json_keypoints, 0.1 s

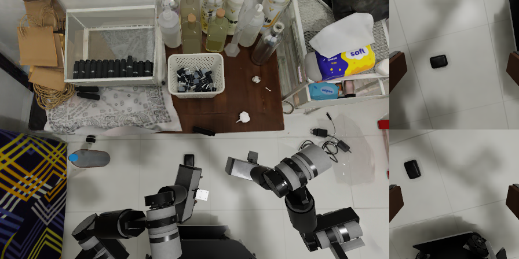R 554 -139 102, 9 -2 -100, -26 -97 0, 74. L 482 19 107, -6 -27 -96, -97 23 0, 74. Base. Camera 572 26 816, 15 0 -99, 0 -100 0
{"right": {"points": [543.2, -136.8, 221.3, 565.7, -93.7, 102.0, 541.4, -184.5, 101.6]}, "left": {"points": [489.0, 51.1, 222.0, 435.9, 30.3, 106.4, 527.2, 8.2, 106.7]}, "base": [0.0, 0.0, 0.000]}

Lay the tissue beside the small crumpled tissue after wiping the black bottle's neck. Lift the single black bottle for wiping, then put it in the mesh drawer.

{"right": {"points": [543.1, -136.8, 221.5, 565.7, -93.7, 102.2, 541.2, -184.5, 101.8]}, "left": {"points": [489.0, 50.9, 222.2, 435.6, 30.1, 106.7, 527.0, 8.0, 106.8]}, "base": [10.1, -1.6, 0.000]}
